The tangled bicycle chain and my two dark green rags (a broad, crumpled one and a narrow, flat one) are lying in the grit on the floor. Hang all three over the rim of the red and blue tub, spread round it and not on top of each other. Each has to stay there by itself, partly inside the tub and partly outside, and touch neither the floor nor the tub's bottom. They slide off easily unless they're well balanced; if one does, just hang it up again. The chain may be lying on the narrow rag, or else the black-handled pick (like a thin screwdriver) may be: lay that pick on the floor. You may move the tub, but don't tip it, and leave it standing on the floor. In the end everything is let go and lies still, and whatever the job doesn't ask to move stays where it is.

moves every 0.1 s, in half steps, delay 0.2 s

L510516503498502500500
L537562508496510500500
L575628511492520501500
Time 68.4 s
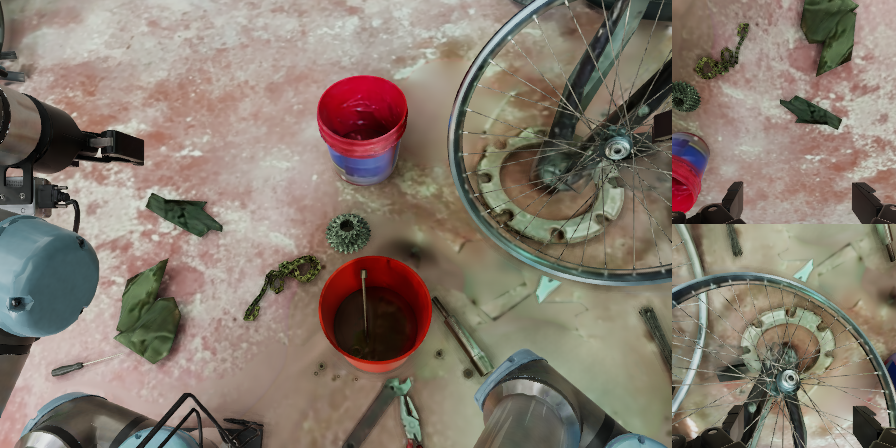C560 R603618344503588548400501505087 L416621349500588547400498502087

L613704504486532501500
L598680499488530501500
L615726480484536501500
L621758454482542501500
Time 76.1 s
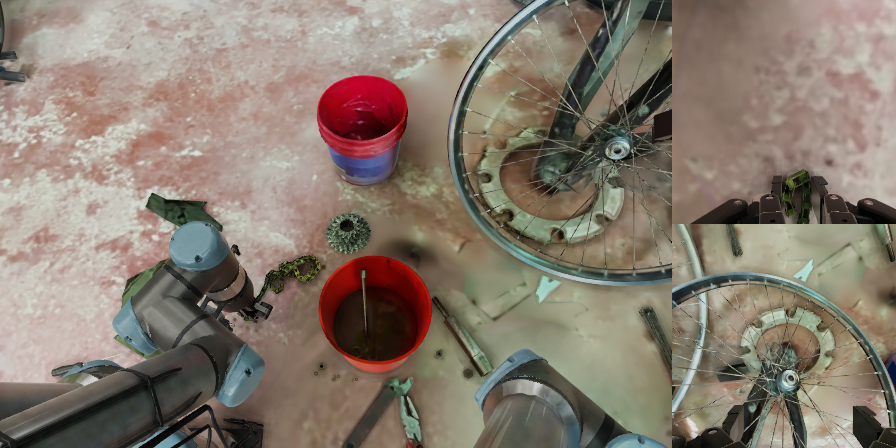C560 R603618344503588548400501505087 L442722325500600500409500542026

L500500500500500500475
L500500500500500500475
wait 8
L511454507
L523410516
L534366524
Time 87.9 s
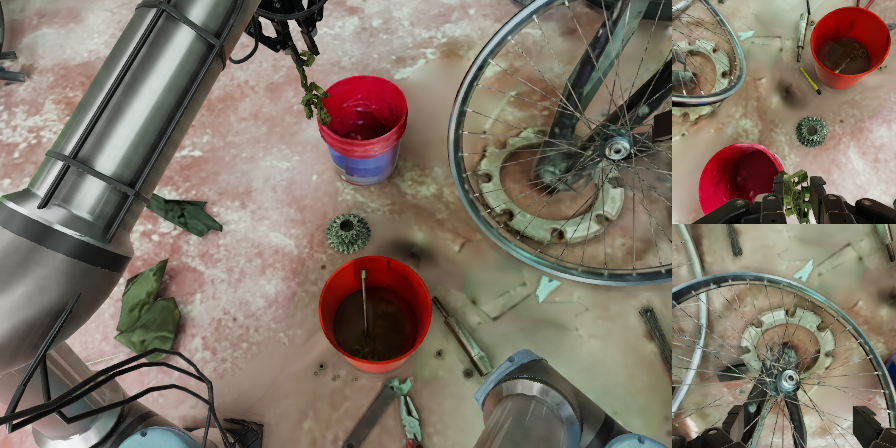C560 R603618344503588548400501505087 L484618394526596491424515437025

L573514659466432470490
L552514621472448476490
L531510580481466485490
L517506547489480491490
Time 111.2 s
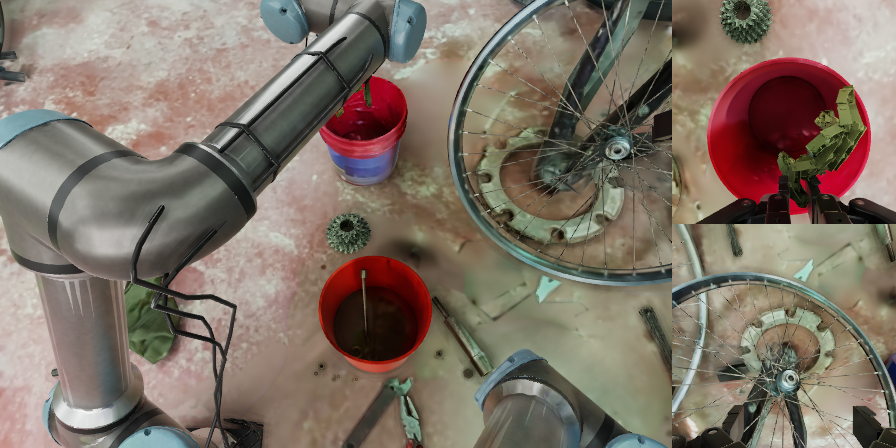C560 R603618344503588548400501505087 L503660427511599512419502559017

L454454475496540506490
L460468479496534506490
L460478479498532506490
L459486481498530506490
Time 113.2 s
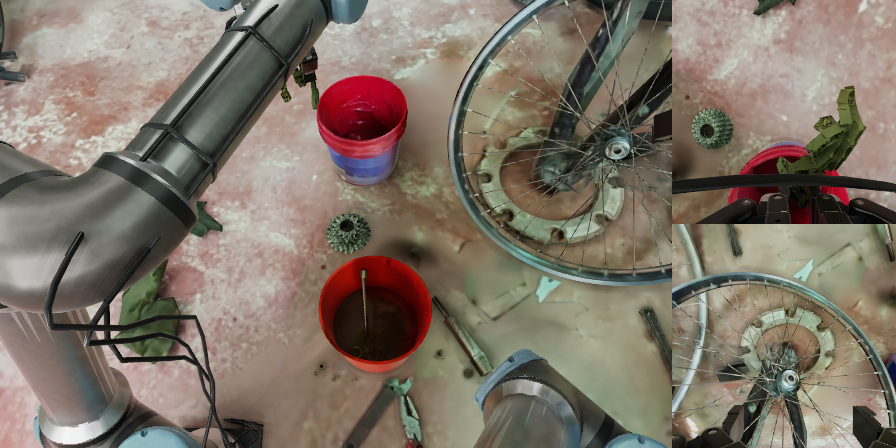C560 R603618344503588548400501505087 L478648415505600502470499596017

L454512479498530506490
L463510482498524504490
L463514482498526504490
L465516482498528504490
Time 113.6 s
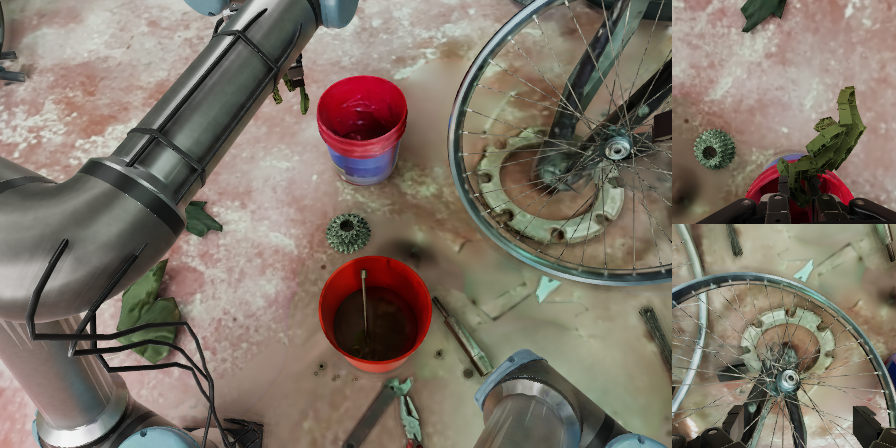C560 R603618344503588548400501505087 L473649412503600501482499598017

L463520482498530506490
L463522482498530506490
L465526482498526504490
L465530484498524504490
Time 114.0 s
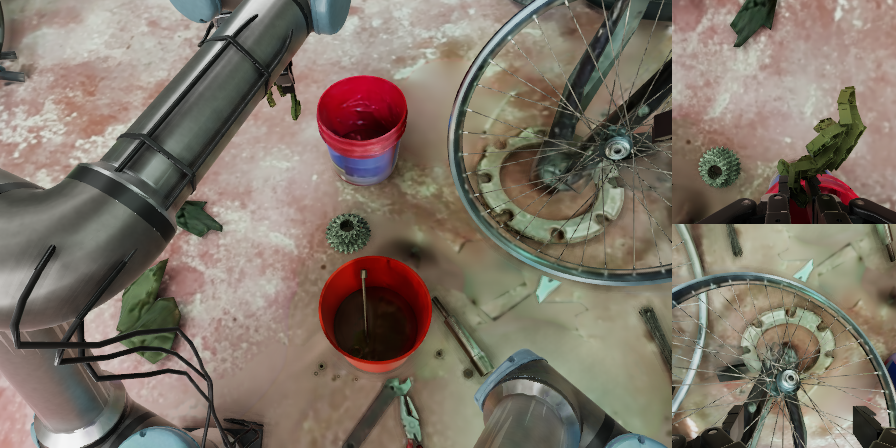C560 R603618344503588548400501505087 L469650410501600501494500600017

L467534484498520502490
L469538486500518502490
L469538486500518500490
L473534488500514500490
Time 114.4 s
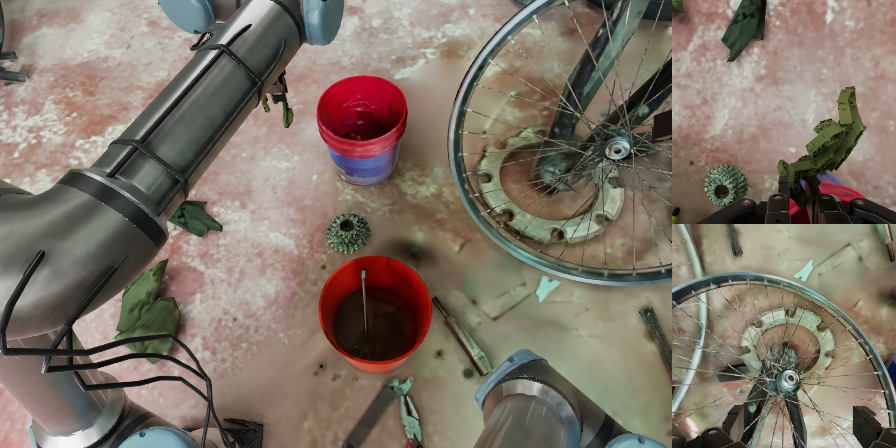C560 R603618344503588548400501505087 L465654409500600500504500600017

L477536490500514500490
L481538489500512500490
L483542491500512500490
L483544491500514500490
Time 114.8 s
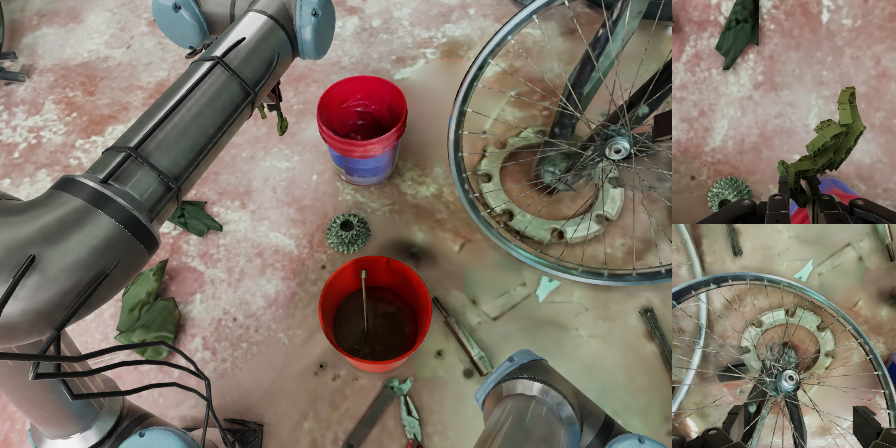C560 R603618344503588548400501505087 L461658407500600500510500599017

L483546491498514500490
L485542493498512500490
L487542493498512500490
L487544493500512500490
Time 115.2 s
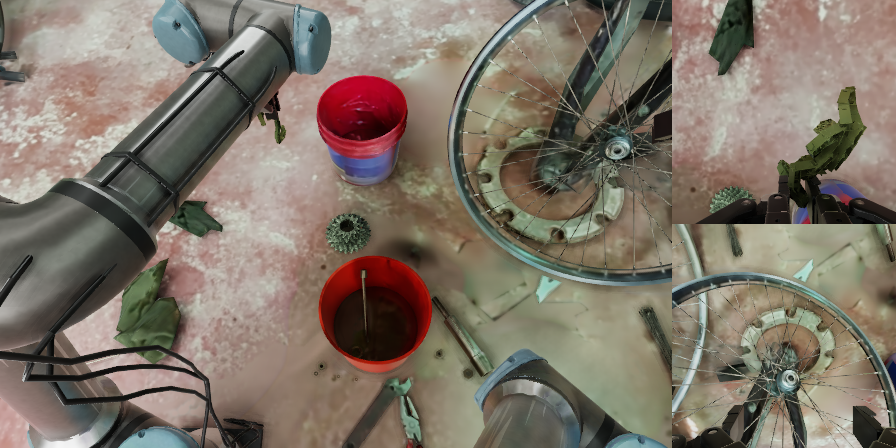C560 R603618344503588548400501505087 L460663406500600500516500599017

L487548493500512500490
L487550493500512502490
L487550493500512502490
L490544495500510502490
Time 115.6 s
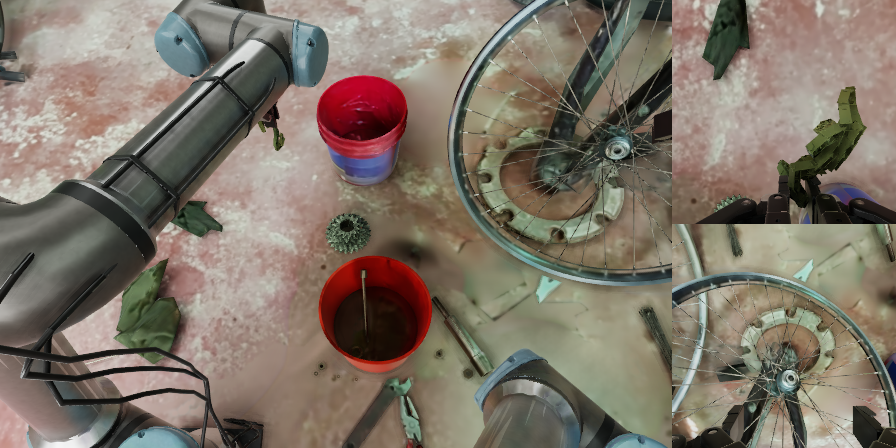C560 R603618344503588548400501505087 L458668406500600500521500598017

L490544495500510500490
L490546495498510500490
L490550495498512500490
L489552493498512500490
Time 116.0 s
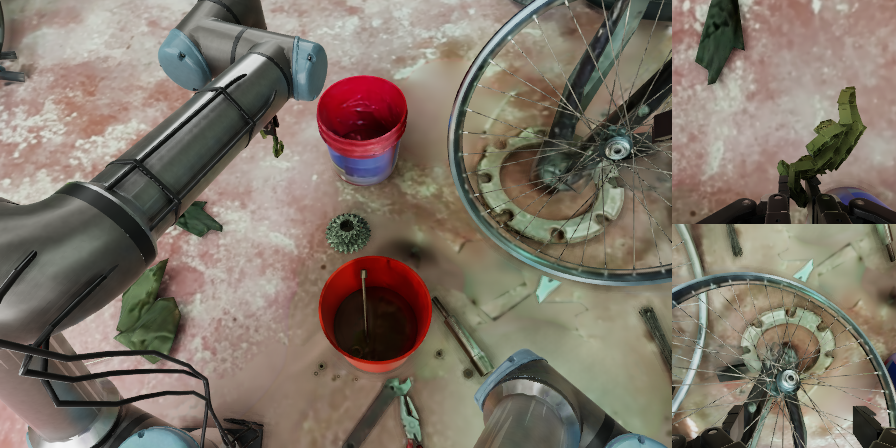C560 R603618344503588548400501505087 L457673405500600500525500597017

L489552493498512500490
L489546493498510500490
L490546495500512500490
L490548495500512500490
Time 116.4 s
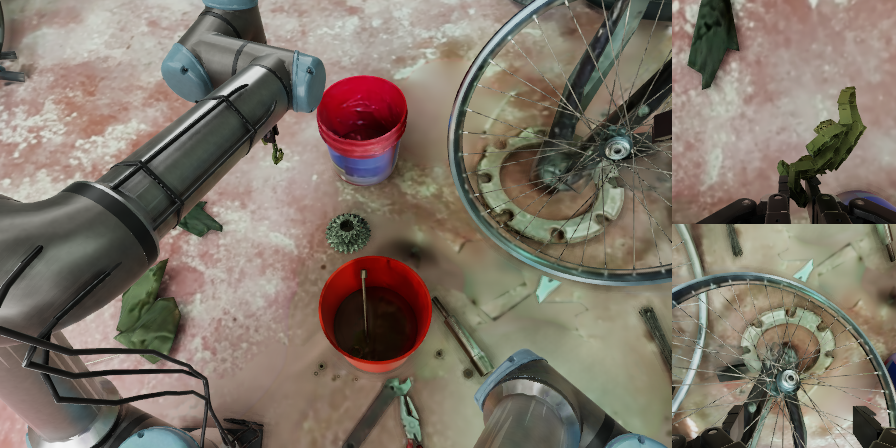C560 R603618344503588548400501505087 L456678405500600500530500595017

L490548495500512500490
L489548493498512502490
L489546493498510502490
L492544495498510502490
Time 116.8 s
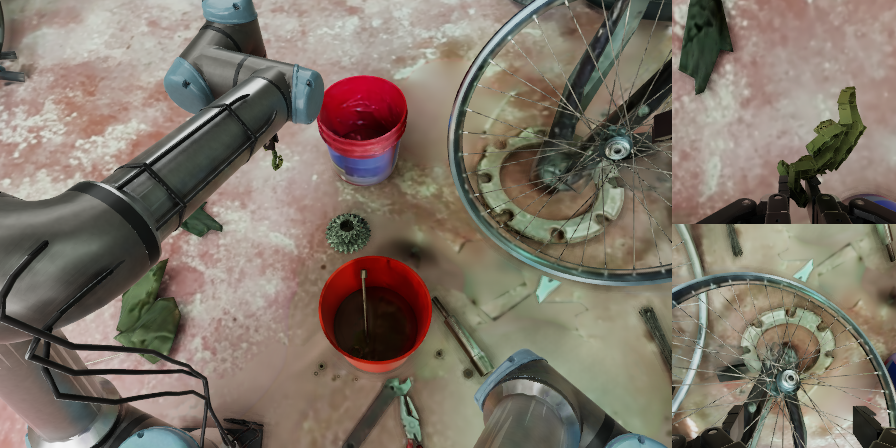C560 R603618344503588548400501505087 L455683404500600500535500594017

L492538495498508500490
L492536495500508500490
L492532495500506500490
L494530494500506500490
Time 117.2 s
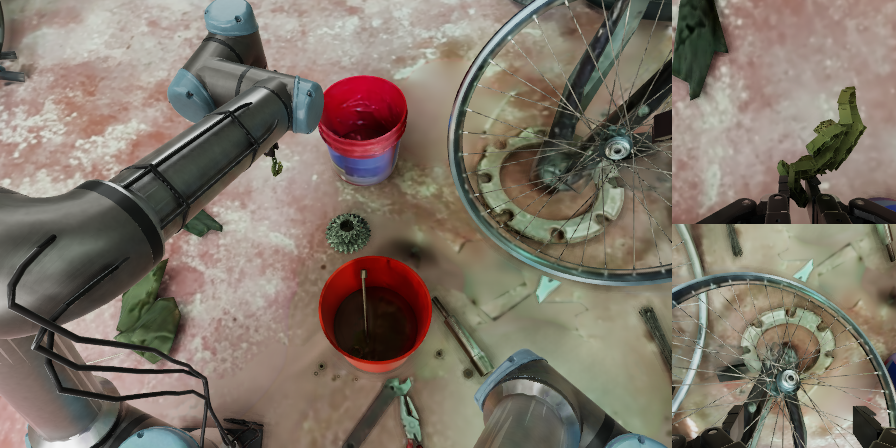C560 R603618344503588548400501505087 L454688404500600500538500592017

L494528496
L494526496498506500490
L496524496
L496522496
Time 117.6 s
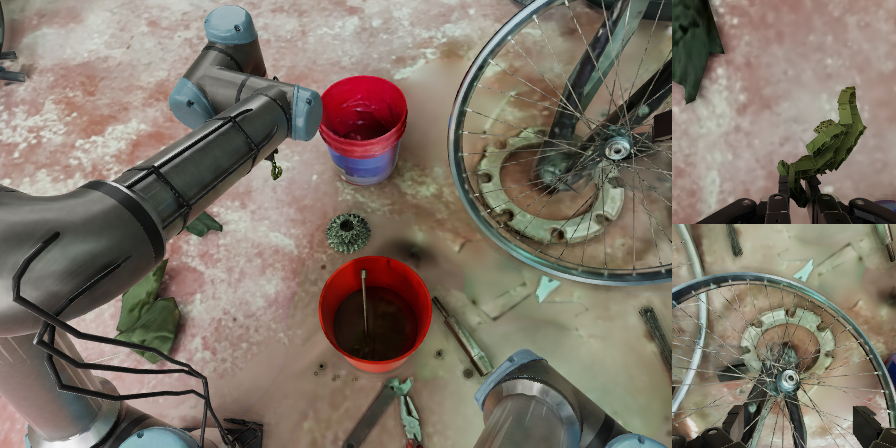C560 R603618344503588548400501505087 L453691403500600501541500591017

L496522496498504500490
L496520496
L496518496
L496518496500504502490
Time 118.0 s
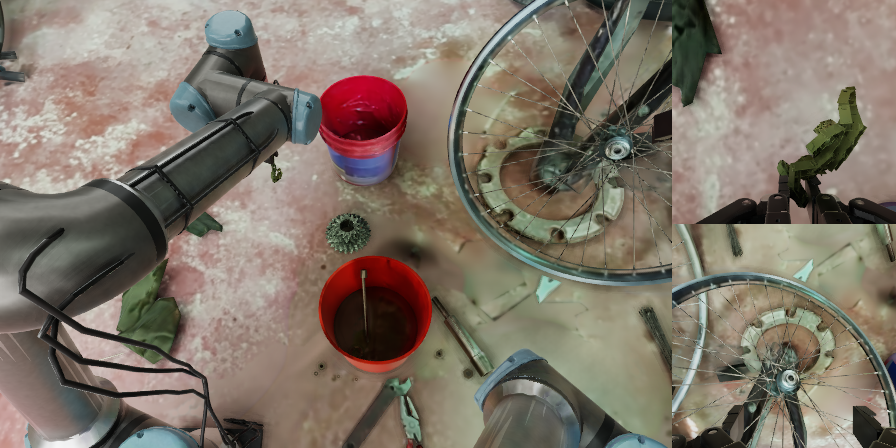C560 R603618344503588548400501505087 L452693403500600500542500591017

L498516496
L498516496
L498514496
L498514496
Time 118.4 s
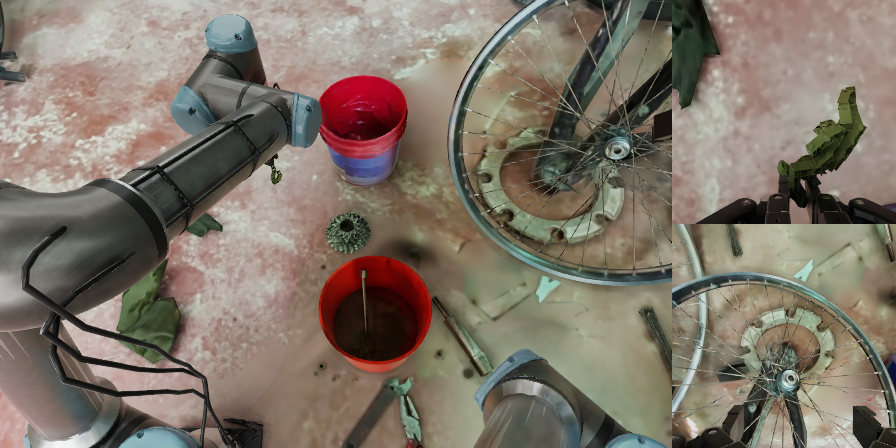C560 R603618344503588548400501505087 L452694403500600500544500590017

L498514496498502500490
L498514496
L498514498
L498514498498504500490
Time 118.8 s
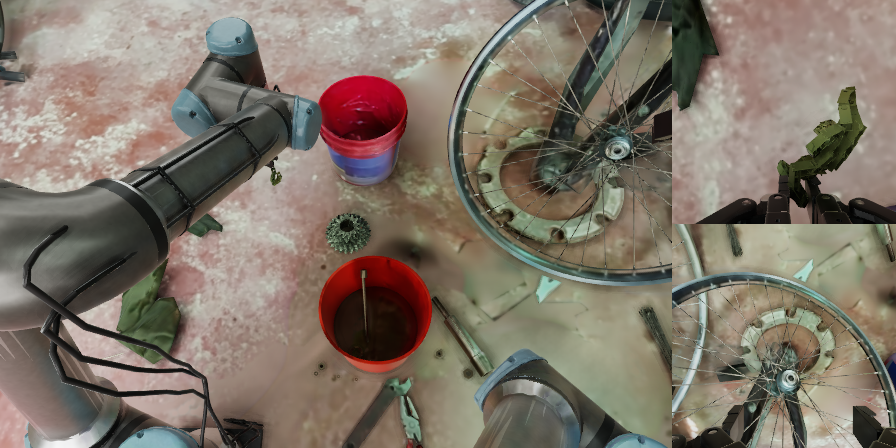C560 R603618344503588548400501505087 L452695403500600501544500590017

L498514498
L498514496
L498512496
L498510496
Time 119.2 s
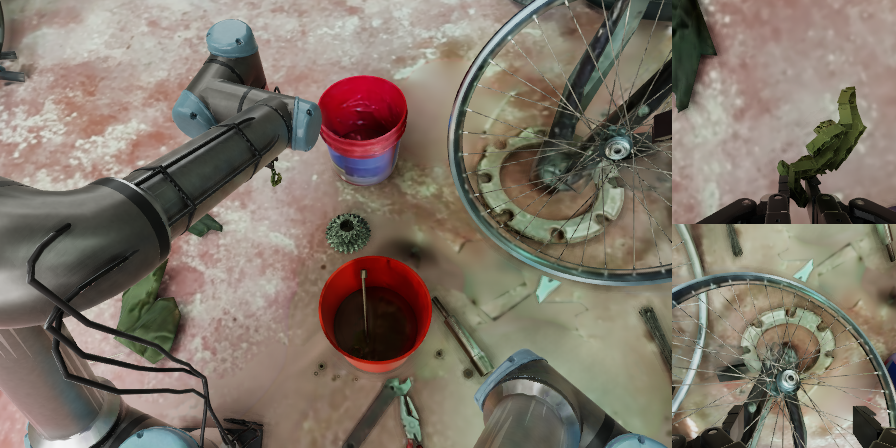C560 R603618344503588548400501505087 L452696403500600500545500589017

L498508496
L498506498
L500506498
L500504498
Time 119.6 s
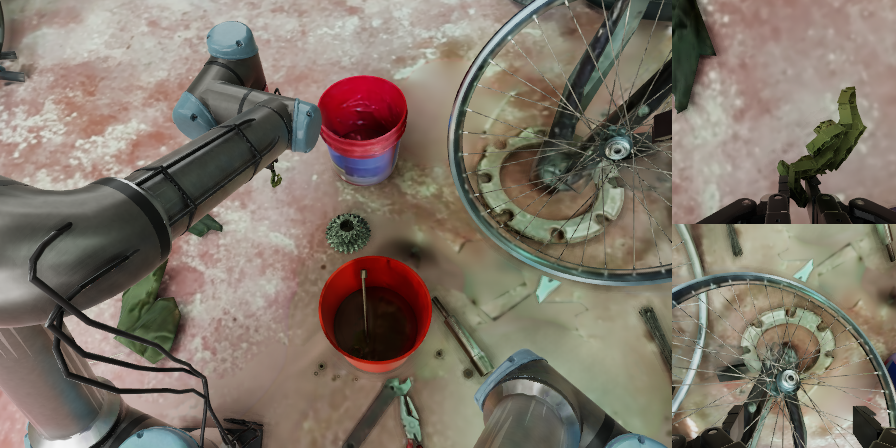C560 R603618344503588548400501505087 L452697403500600500546500589017

hold
hold
hold
hold
